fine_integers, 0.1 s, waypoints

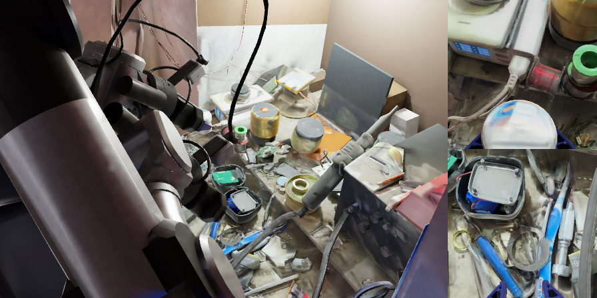R 260 -125 120, 55 16 -82, 28 -96 0, 26. L 362 128 115, 72 18 -67, 23 -97 -1, 39. Camera -5 -621 779, 37 65 -67, 87 -49 0
25995,-12515,11986,-28885,-4044,-9102,2582,36237,12787,11527,-27654,-3090,-12158,3893

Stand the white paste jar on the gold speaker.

25996,-12510,11975,-28881,-4035,-9100,2640,43317,11090,15527,-28393,-929,-12597,0
